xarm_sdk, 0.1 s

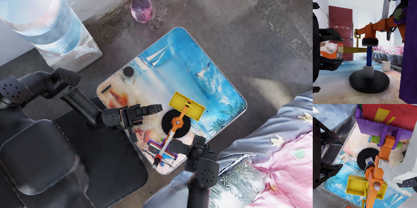R 436 -271 157, 17 21 -96, 81 53 26, 51. L 418 -46 110, 91 -41 -1, -1 0 -100, 50. Camera 313 -153 1497, 7 9 -99, 78 -62 0
right.set_servo_cartesian([436.1, -271.4, 157.2, 165.0, -4.6, 124.5])
right.set_gripper_position(416)
left.set_servo_cartesian([418.2, -45.8, 109.6, -90.7, -0.1, -114.4])
left.set_gripper_position(404)

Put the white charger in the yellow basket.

right.set_servo_cartesian([444.2, -271.6, 147.7, 167.1, -4.8, 117.1])
right.set_gripper_position(424)
left.set_servo_cartesian([418.2, -45.7, 109.5, -90.6, -0.1, -114.4])
left.set_gripper_position(403)
